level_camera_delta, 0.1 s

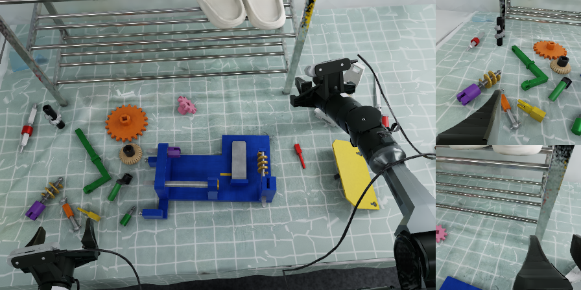R 200 695 492, -26 50 82, 96 4 28, 37. L -324 765 168, -14 35 92, 98 -4 17, 95. Camera 899, -1 90 43, 100 1 0

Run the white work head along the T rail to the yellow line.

R512493499497477490491 L500500500
